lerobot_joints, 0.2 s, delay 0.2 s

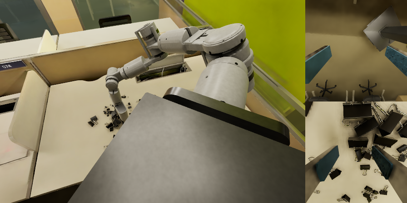R joints -33 61 2 -56 72 62 -27, 430 -396 46, 1 0 -100, 85 -52 1, 58. L joints -142 -67 123 -107 -64 131 -15, 414 411 400, -4 -5 -100, -66 -74 6, 94. Torso joints 425. Base. Head -63 52. Camera 28 -58 861, 29 -53 -80, -89 -45 -2
{"right_j1.pos": -32.9, "right_j2.pos": 61.4, "right_j3.pos": 1.6, "right_j4.pos": -56.1, "right_j5.pos": 72.4, "right_j6.pos": 62.1, "right_j7.pos": -26.8, "right_grip.pos": 61, "left_j1.pos": -142.5, "left_j2.pos": -66.7, "left_j3.pos": 123.4, "left_j4.pos": -107.4, "left_j5.pos": -63.9, "left_j6.pos": 131.1, "left_j7.pos": -15.4, "left_grip.pos": 100, "t1.pos": 424.6, "forward.pos": 0.0, "left.pos": 0.0, "turn_left.pos": 0.0, "pan.pos": -63.1, "tilt.pos": 51.9}

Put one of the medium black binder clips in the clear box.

{"right_j1.pos": -35.2, "right_j2.pos": 63.4, "right_j3.pos": 2.3, "right_j4.pos": -51.5, "right_j5.pos": 72.1, "right_j6.pos": 59.9, "right_j7.pos": -29.4, "right_grip.pos": 60, "left_j1.pos": -142.5, "left_j2.pos": -66.7, "left_j3.pos": 123.4, "left_j4.pos": -107.4, "left_j5.pos": -63.9, "left_j6.pos": 131.1, "left_j7.pos": -15.4, "left_grip.pos": 100, "t1.pos": 424.6, "forward.pos": 0.0, "left.pos": 0.0, "turn_left.pos": 0.0, "pan.pos": -63.0, "tilt.pos": 51.9}
